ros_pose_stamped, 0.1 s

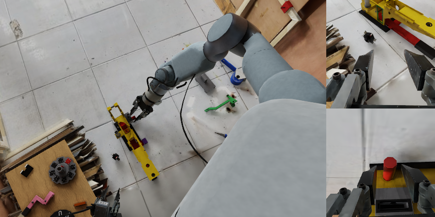R 441 -151 22, 21 64 -74, -95 31 0, 35. L 291 132 145, 35 -74 -57, -91 -42 0, 40. Camera 124 44 1181, 19 -26 -95, -80 -60 0
right_pose: {position: {x: 0.4410, y: -0.1507, z: 0.0218}, orientation: {x: -0.546, y: 0.756, z: 0.212, w: 0.293}}
right_gripper: {position: 0.0349}
left_pose: {position: {x: 0.2907, y: 0.1316, z: 0.1450}, orientation: {x: 0.747, y: -0.477, z: 0.391, w: 0.247}}
left_gripper: {position: 0.0401}

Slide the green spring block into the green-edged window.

right_pose: {position: {x: 0.4409, y: -0.1531, z: 0.0201}, orientation: {x: -0.545, y: 0.757, z: 0.214, w: 0.289}}
right_gripper: {position: 0.0359}
left_gripper: {position: 0.0396}
